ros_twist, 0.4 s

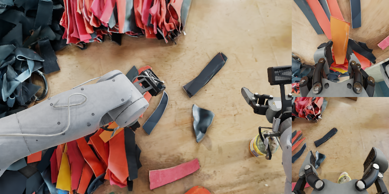R 462 -237 205, 81 14 -57, 16 -99 -2, 121. L 393 110 92, 6 0 -100, -74 -68 -5, 30. Camera 191 50 1025, 27 1 -96, 4 -100 0

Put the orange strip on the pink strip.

right_twist: {linear: {x: 0.000, y: 0.000, z: 0.000}, angular: {x: 0.00, y: 0.00, z: 0.00}}
right_gripper: {position: 0.121}
left_twist: {linear: {x: -0.079, y: -0.087, z: 0.001}, angular: {x: -0.03, y: 0.02, z: -0.16}}
left_gripper: {position: 0.028}
